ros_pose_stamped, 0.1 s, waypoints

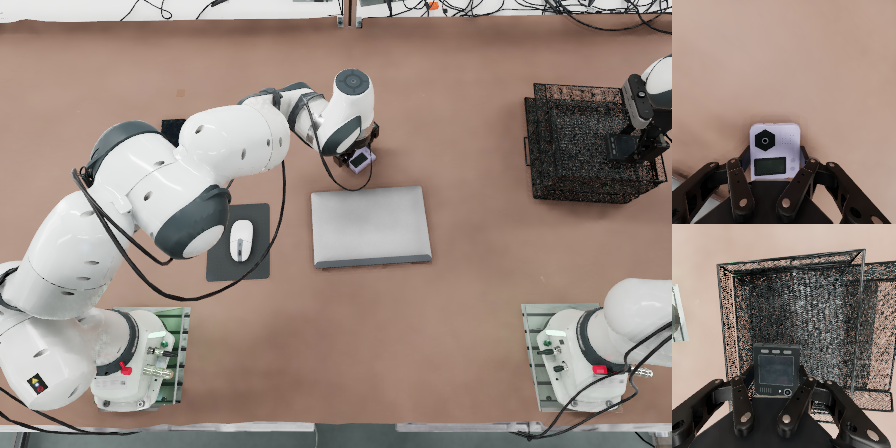R 437 -663 157, -12 3 -99, 99 -11 -12, 73. L 505 -18 9, 8 -7 -99, 63 -77 10, 77. Camera -48 35 1022, 32 1 -95, -1 -100 -1
right_pose: {position: {x: 0.4366, y: -0.6626, z: 0.1565}, orientation: {x: -0.743, y: -0.667, z: 0.035, w: 0.050}}
right_gripper: {position: 0.0727}
left_pose: {position: {x: 0.5046, y: -0.0175, z: 0.0092}, orientation: {x: 0.940, y: 0.338, z: 0.025, w: 0.046}}
left_gripper: {position: 0.0766}

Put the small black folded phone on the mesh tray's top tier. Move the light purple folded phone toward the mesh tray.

right_pose: {position: {x: 0.4495, y: -0.6763, z: 0.1458}, orientation: {x: -0.734, y: -0.677, z: 0.032, w: 0.038}}
right_gripper: {position: 0.0319}
left_gripper: {position: 0.0361}
